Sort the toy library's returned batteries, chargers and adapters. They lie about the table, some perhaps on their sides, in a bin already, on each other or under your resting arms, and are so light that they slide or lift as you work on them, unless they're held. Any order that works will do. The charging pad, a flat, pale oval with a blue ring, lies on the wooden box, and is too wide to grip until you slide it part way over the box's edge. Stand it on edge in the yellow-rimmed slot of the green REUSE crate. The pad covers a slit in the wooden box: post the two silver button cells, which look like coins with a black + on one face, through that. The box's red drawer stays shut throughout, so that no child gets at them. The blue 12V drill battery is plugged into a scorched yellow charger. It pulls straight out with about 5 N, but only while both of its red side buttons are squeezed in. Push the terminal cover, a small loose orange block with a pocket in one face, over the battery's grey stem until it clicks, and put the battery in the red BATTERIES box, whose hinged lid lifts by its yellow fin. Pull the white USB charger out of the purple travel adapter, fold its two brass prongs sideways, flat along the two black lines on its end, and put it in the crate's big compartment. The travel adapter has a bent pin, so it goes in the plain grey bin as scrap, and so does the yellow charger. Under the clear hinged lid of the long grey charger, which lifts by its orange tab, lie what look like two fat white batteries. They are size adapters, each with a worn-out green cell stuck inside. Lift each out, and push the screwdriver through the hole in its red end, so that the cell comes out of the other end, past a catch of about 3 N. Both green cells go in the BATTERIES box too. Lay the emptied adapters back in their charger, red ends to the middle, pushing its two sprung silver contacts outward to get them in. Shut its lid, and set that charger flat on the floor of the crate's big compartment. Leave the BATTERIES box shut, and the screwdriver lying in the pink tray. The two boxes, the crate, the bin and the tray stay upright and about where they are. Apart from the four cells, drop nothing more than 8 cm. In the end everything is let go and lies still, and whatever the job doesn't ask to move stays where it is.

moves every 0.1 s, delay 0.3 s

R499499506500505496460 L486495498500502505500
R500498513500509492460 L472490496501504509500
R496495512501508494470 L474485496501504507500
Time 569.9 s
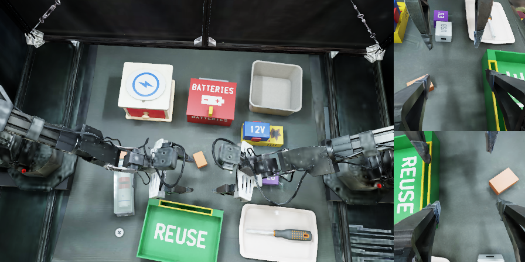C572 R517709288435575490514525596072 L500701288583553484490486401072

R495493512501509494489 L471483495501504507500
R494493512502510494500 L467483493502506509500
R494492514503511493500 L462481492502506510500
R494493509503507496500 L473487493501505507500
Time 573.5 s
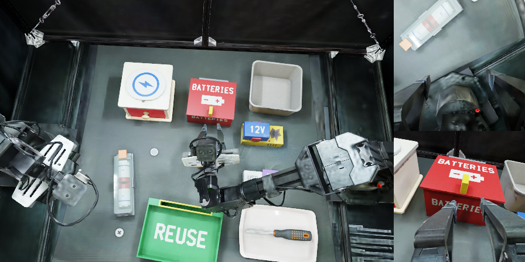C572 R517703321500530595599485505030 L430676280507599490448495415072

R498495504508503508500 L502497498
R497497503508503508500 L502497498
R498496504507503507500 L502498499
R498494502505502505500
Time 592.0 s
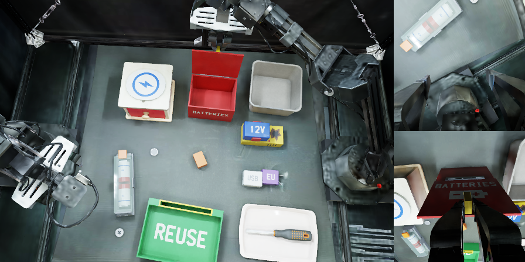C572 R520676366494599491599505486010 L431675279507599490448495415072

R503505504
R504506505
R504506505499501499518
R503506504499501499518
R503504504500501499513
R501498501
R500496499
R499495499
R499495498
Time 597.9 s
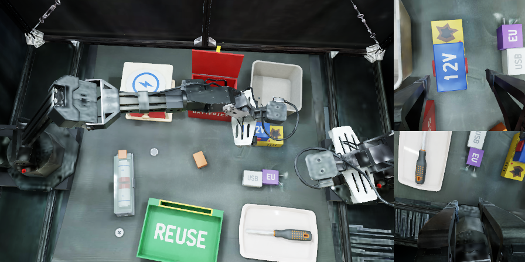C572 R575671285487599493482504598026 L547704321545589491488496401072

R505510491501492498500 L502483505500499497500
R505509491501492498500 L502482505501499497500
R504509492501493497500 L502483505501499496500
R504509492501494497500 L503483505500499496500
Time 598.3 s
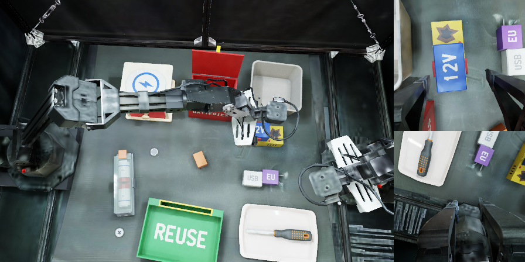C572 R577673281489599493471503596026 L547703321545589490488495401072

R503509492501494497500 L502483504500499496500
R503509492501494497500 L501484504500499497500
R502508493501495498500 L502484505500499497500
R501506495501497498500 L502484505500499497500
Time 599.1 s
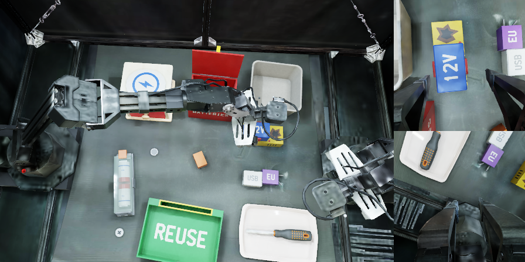C572 R578676278491599494460502592026 L547703321545589490488496401072

R500504498 L503483505501499496500
R500504497 L503482505501499496500
R500504497 L502483505500499496500
R500504497 L502483505500499497500
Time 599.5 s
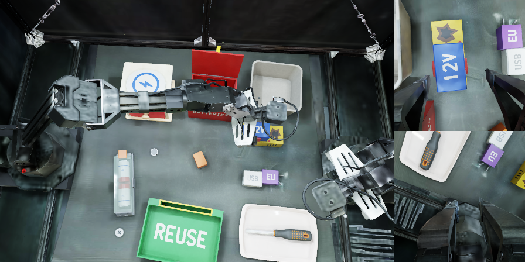C572 R578676278491599494460502592026 L547704321545589490488495401072

R500504497 L502482505500499496500
R500504497 L502483505500499497500
R500503498 L502483505500499497500
R500502499 L502483505500499497500
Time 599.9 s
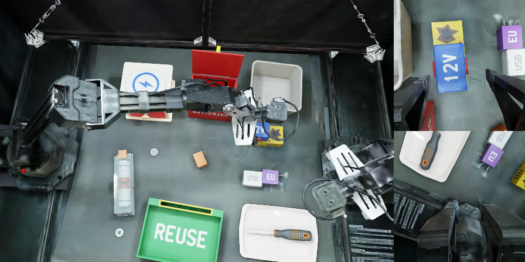C572 R578677278492599494460502591026 L547703321545589491488496401072

L502483505501499496500
L502482505501499496500
L502483505500499496500
L501484504500499497500
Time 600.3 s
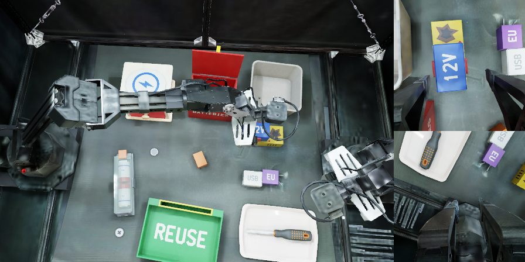C572 R578677277493600494459502591026 L547703321545589490488495401072

L501484505500499497500
L501484505500499497500
L501484505500499497500
L501484505500499497500
L501484505500499497500
L501484505501499497500
L501484505501499497500
L501492507501498497500
L500500509501498497500
L501506508500498497500
L502507508500498498500
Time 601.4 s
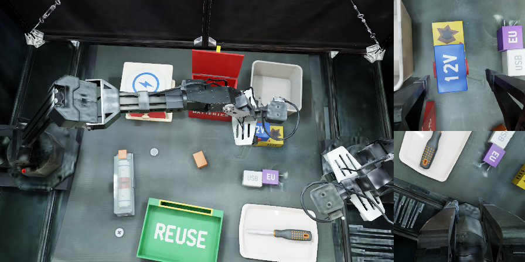C572 R578677277493600494459502591026 L547703321545589491488496401072

L503505507
L504504505
L504501505501499497500
L505498505501499497500
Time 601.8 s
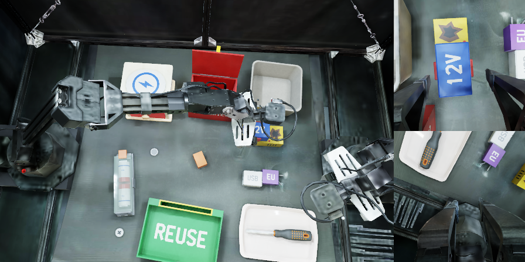C572 R578677277493600494459502591026 L547708322546588492489496401072

L504497504
L503493504
L504491503500499497500
L505491503500500497500
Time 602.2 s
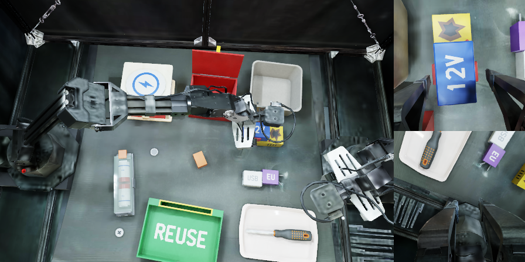C572 R578677277493600494459502591026 L548714323545589492490496401072

L506492503500500496500
L506491504501499496500
L506486505501500496500
L504486504501500497500
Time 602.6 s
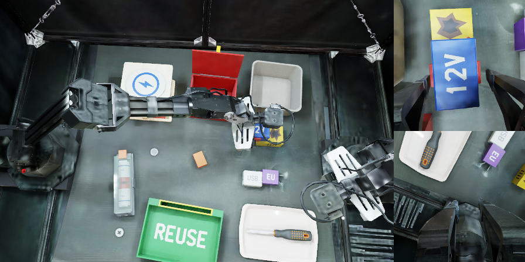C572 R578677277493600494459502591026 L548717323545589492490496401072

L504484503500500497500
L504483504500500496500
L505483504501500496500
L504483505501499496500
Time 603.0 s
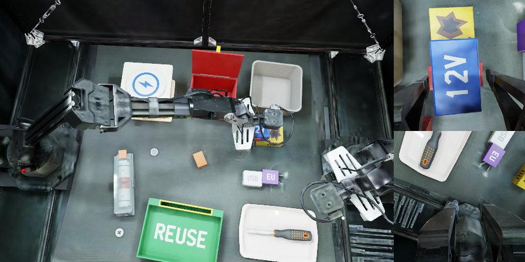C572 R578677277493600494459502591026 L549719323545589492490496401072

L503484504501499497500
L503484504500499497500
L503484504500499497500
L504483504500499497500
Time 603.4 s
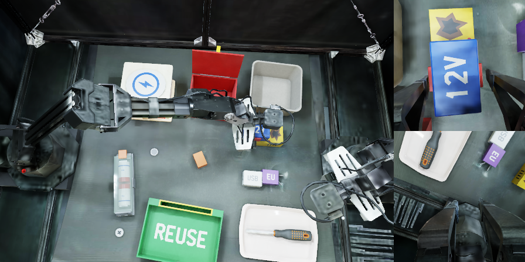C572 R578677277493600494459502591026 L549719323545589492490496401072

L503484503500500497500
L504483503500499497500
L504483504500499497500
L504482504501500496500
L504482504501500496500
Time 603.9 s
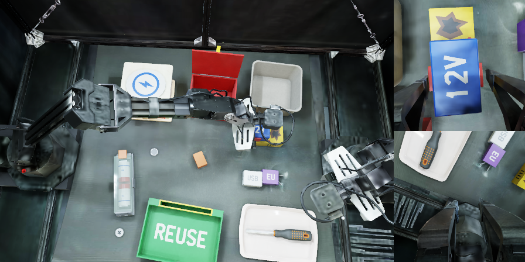C572 R578677277493600494459502591026 L549719323545589492490496401072

L504482504500499496500
L503483504500499497500
L503483504501499497500
L503483504501500497500
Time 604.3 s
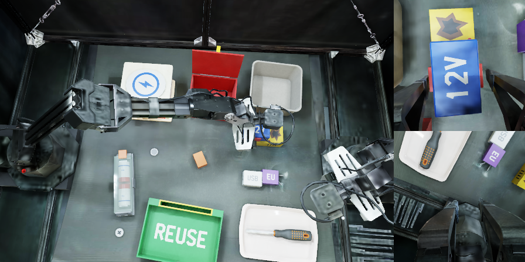C572 R578677277493600494459502591026 L549719323545589492490496401072

L503483503500500497500
L504483503500499497500
L504483503500499497500
L504483504500500496500
L504482504500499496500
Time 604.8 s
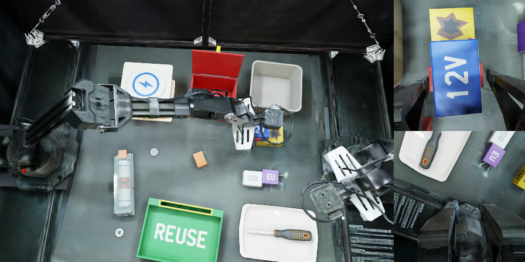C572 R578677277493600494459502591026 L549719323545589492490496401072

L504483504501499497500
L503482504501500497500
L504482503501500496500
L506473505501499495500
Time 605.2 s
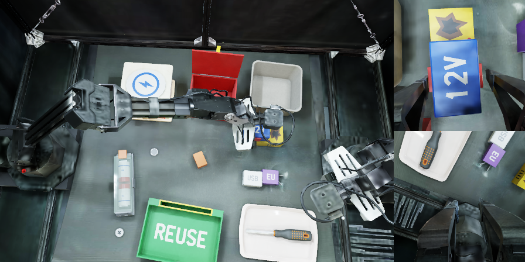C572 R578677277493600494459502591026 L549719323545589492490496401072

L507464507501499493500
L507465506501499493500
L506466506501499494500
L506466506501499494500
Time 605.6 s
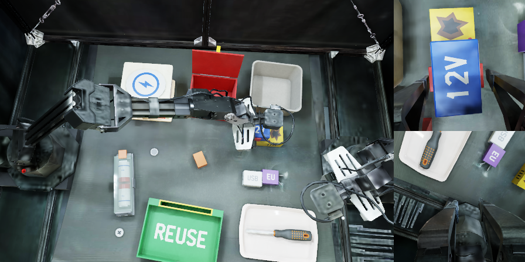C572 R578677277493600494459502591026 L549719323545589492490496401072

L506466506501499493500
L507466506501499493500
L506466506501499494500
L505468507501499494500
L505469506501499494500
L506468506501499494500
L505469506501499495500
L505468506501499494500
L505468505501499494500
L505469505501499494500
L505469505501499494500
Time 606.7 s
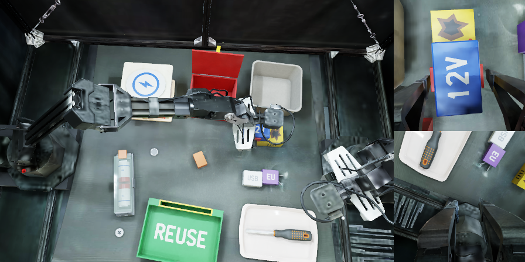C572 R578677277493600494459502591026 L549718323546589493490497401072

L505469505501500494500
L505469505500499495500
L505469505501499494500
L505468505501499494500
L505469505501499494500
L505469505500499495500
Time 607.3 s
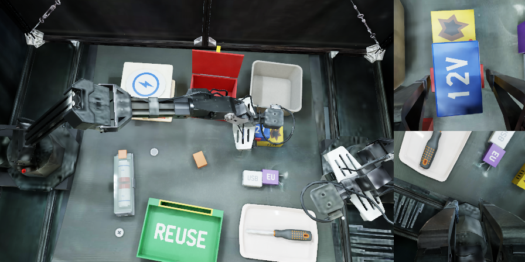C572 R578677277493600494459502591026 L549718323546589493490497401072

L505469505500499495500
L505469505501499494500
L506468506501499494500
L506468506501500494500
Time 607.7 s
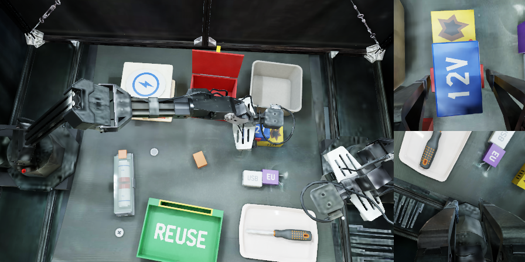C572 R578677277493600494459502591026 L549718323546589493490497401072

L505470505501500494500
L505469506501499494500
L506463506501499493500
L506457507500499492500
L506458507500499492500
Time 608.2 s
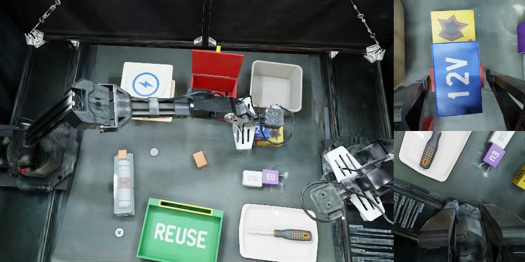C572 R578677277493600494459502591026 L549718323546589493490497401072

L505463507501499493500
L504468506501499494500
L504468506501499494500
L504469505501499495500
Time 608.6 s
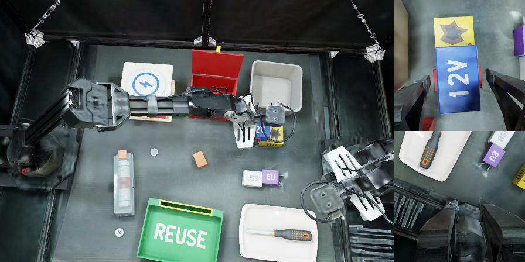C572 R578677277493600494459502591026 L550715323548588492490497401072

L504469505501499495500
L504469506501499495500
L505469505501499494500
L505467505501499494500
L505468505501499494500
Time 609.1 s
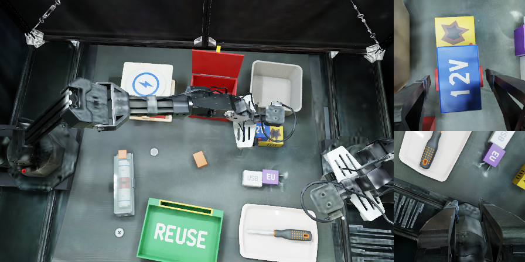C572 R578677277493600494459502591026 L550715324548588492490497401072

L505469504501499494500
L505469504501499494500
L505469504500499494500
L504469504501499494500
L504469504501499494500
L504469504501500495500
L504469504500500495500
L504469504501499495500
L505468505501499494500
L505469505501499494500
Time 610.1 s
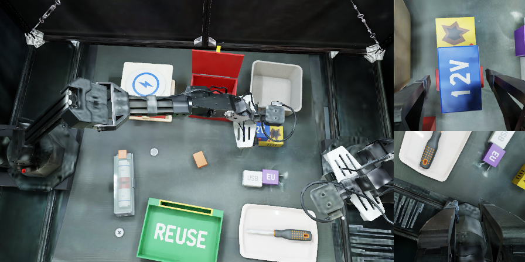C572 R578677277493600494459502591026 L550715324548588493490497401072

L505469504501500494500
L505469504501500494500
L505468504501499494500
L505469505501499494500
L505469504501500494500
R500500500499500500540 L505469504501500494463
R500500500499500500540 L505469504501499494463
R500500500500500500532 L505469505501499494477
R500499500500500501514 L504469504501500495489
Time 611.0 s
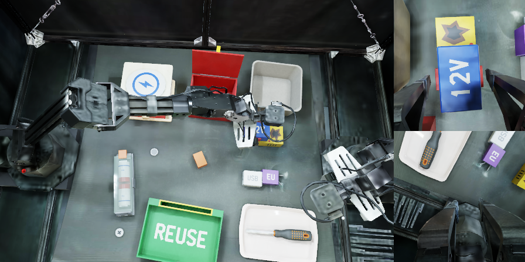C572 R578677277493600494459502591032 L550715324548588493490497401065

R500500500500500500505 L505469505501499494489
L505469505501499494489
L505469504501499494490
L505469504501499494490
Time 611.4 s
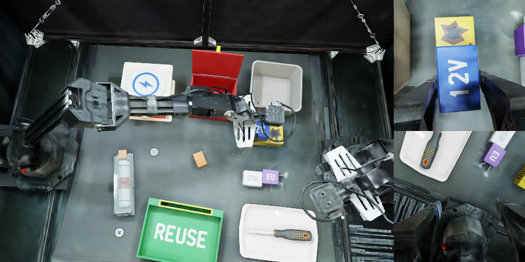C572 R578678277493600494459503591070 L550715324548588493490497401047

L505469504501499494490
L505468505501499494490
L505469504501500494490
L504472504500500495490
L504473504501500495490
L504473504501500495490
L503461505501500496490
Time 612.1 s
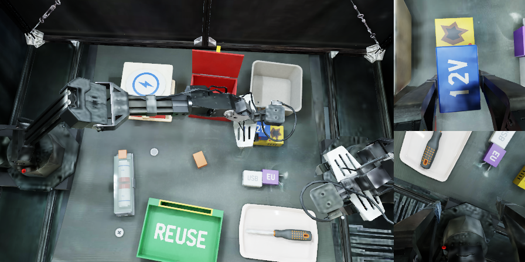C572 R578678277493600494459503591071 L550714324548587493490497401047

L503448504501500496490
L502435504503502492490
L503425503505505487490
L502439503504505488490
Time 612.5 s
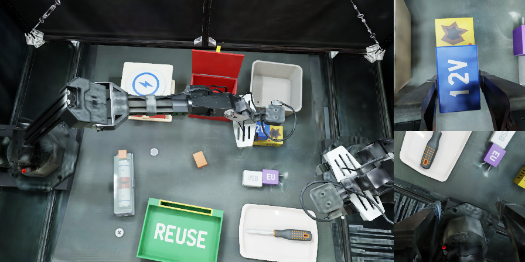C572 R578678277493600494459503591071 L550714324547588492490497401047

L498448501506507486490
L494451500508509484490
R498489503497504504500 L492450500511510481490
R495478507494508507500 L492451499512509480490
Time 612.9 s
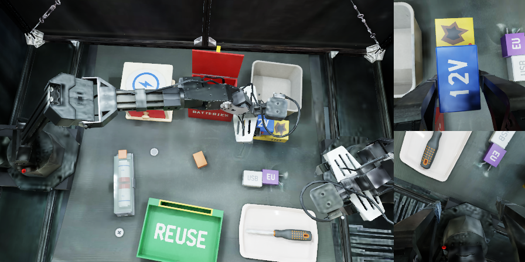C572 R578678277493600494459503591071 L549700324552585493486501401047

R491466512490512510500 L491456500513508480490
R488459514487514511500 L491458499514507480490
R486459517485515511500 L491459497515507481490
R486462518485515510500 L491460495515506481490
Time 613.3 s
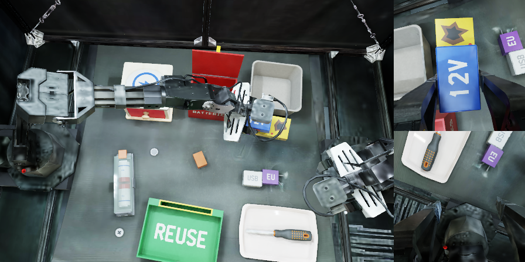C572 R578674279489599490464505593071 L545691323566575495474517405047

R485466520484515508500 L491460493516506482490
R484468521483515507500 L491461493516505482490
R482471523482515506500 L491463494517504483490
R482474524482514505500 L491463495518503483490
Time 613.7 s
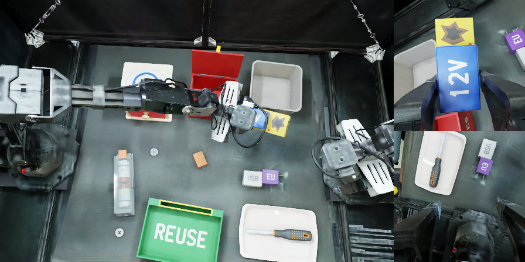C572 R575664285476594478480518596071 L541684322578562501471538412047

R481478526482514504500 L491464495519502484490
R481480526481513504500 L490464495518500484490
R481482526481512503500 L489465495517498485490
R481484528481512502500 L489466496518498485490
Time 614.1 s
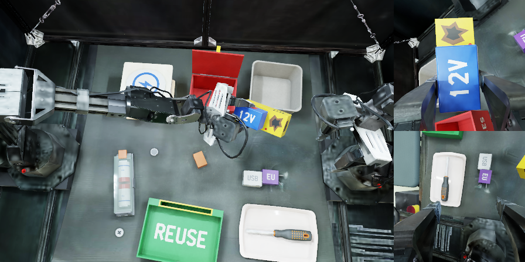C572 R571657294465587464496537593071 L537678320588548508474561425047

R480485528481511502500 L489467496519498486490
R480486528481511502500 L488468496520497487490
R480486529481511502500 L488468496519496487490
R481486529481511502500 L488468495519496488490
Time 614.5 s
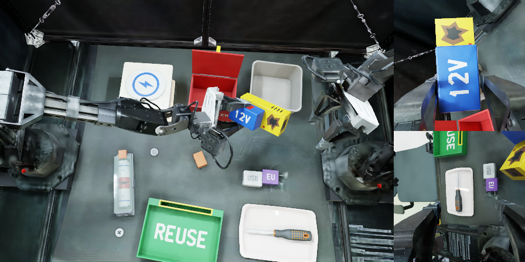C572 R566653303457576452511558581071 L533672319593532518484579441047

R481485529482511502500 L488469496519495488490
R481485530482512502500 L488469496520494489490
R481485530482511502500 L488470496520493489490
R481485530482511503500 L488473495519492490490
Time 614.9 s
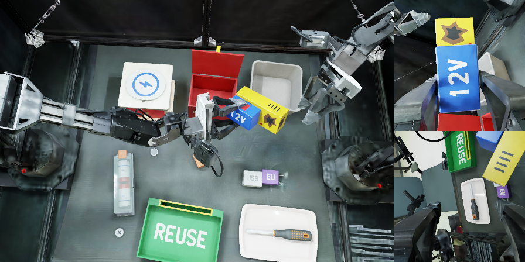C572 R560651313449563442521575563071 L530666317595515527496592461047

R482490528481509503500 L488477496519491491490
R482494528481508504500 L488482496518490492490
R484500523481505505500 L489485496517490494490
R485503518483503506500 L491487496515491495490
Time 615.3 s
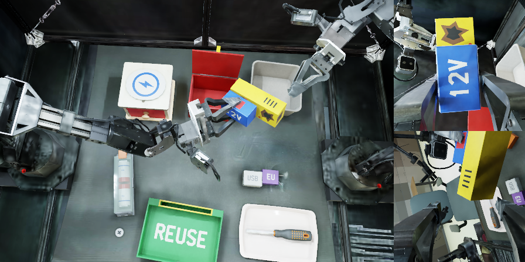C572 R555649321440550437528586542071 L526659316593499536508598482047

R489502512487501505500 L493490496511493496490
R490501503492500504500 L496494496506497497490
R491500496496500504500 L498496497503499498490
R491499493498500503500 L499496497
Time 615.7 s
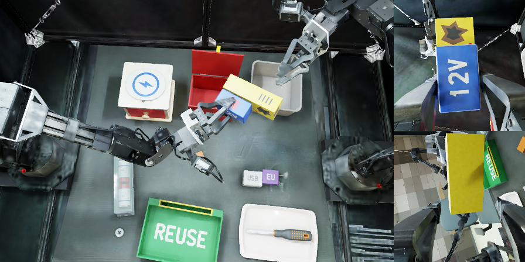C572 R548652330433531432527595516071 L523655315587483546516598506047

R491498491499499503500 L500498497
R492498491499498503500 L500497497
R493498491499499503500 L500498497
R493498492 L500497497
